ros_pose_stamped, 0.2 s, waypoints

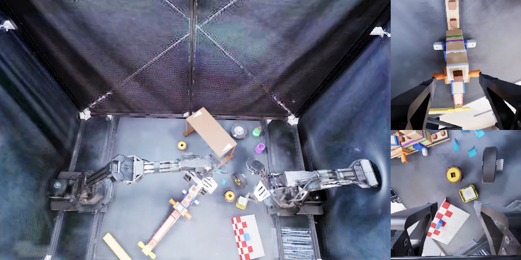R -25 -270 183, -4 41 -91, 64 -69 -34, 57. L 0 -26 148, -20 17 -97, -64 -77 -1, 57. Camera -228 6 1245, 42 -3 -91, 1 -100 3
right_pose: {position: {x: -0.0247, y: -0.2697, z: 0.1835}, orientation: {x: -0.918, y: -0.335, z: -0.051, w: 0.206}}
right_gripper: {position: 0.0571}
left_pose: {position: {x: -0.0002, y: -0.0256, z: 0.1482}, orientation: {x: -0.933, y: 0.334, z: 0.123, w: 0.049}}
left_gripper: {position: 0.0569}

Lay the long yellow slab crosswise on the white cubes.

right_pose: {position: {x: -0.0249, y: -0.2697, z: 0.1834}, orientation: {x: -0.918, y: -0.335, z: -0.050, w: 0.206}}
right_gripper: {position: 0.0576}
left_pose: {position: {x: -0.0436, y: -0.0026, z: 0.1631}, orientation: {x: -0.913, y: 0.391, z: 0.110, w: 0.043}}
left_gripper: {position: 0.0573}
